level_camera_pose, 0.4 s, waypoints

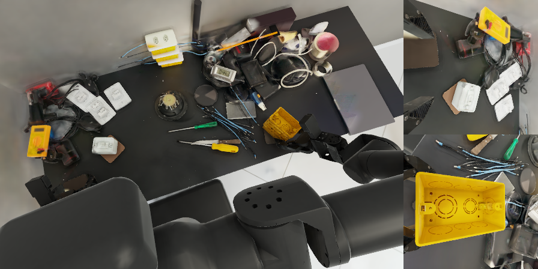R 338 854 225, -41 82 40, 71 0 71, 67. L -443 786 35, -19 79 59, 95 0 31, 105. Camera 887, 0 97 25, 100 0 0
R585713306459582540571500571067 L389696259481579559595500531105

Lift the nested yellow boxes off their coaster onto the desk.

R586708307459582540571500571053 L389696259481579559595500531104
